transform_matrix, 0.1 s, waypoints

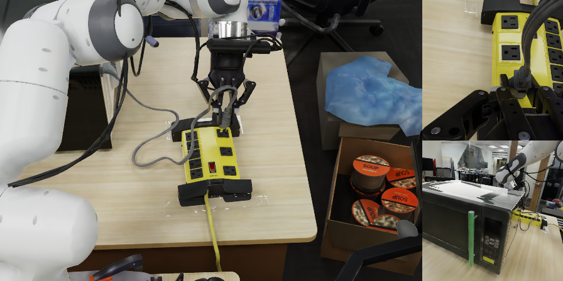R 462 -349 84, -67 6 -74, -8 99 15, 24. Camera -523 -258 1087, 68 -4 -74, -6 -100 0
matrix: -0.738 -0.078 -0.671 0.462 -0.155 0.986 0.057 -0.349 0.657 0.146 -0.740 0.084; gripper: 0.024

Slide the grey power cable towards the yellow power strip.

matrix: -0.730 -0.085 -0.678 0.443 -0.167 0.984 0.057 -0.356 0.663 0.155 -0.733 0.109; gripper: 0.000
